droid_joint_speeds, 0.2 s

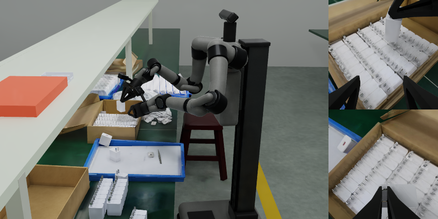R joints 0 21 -7 -138 8 78 -19, 509 -116 192, 65 35 -67, 47 -88 0, 6. L joints -22 47 -52 -120 39 19 4, 454 -17 160, 59 -68 -44, -75 -66 0, 54. Camera 483 1800 835, -9 -93 -34, -99 10 0

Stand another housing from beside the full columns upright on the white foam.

[-0.13, 0.46, -0.36, -0.10, 0.64, -0.22, 0.16, 1.00, 0.06, -0.10, 0.02, -0.04, -0.08, 0.12, 0.04, 0.39]
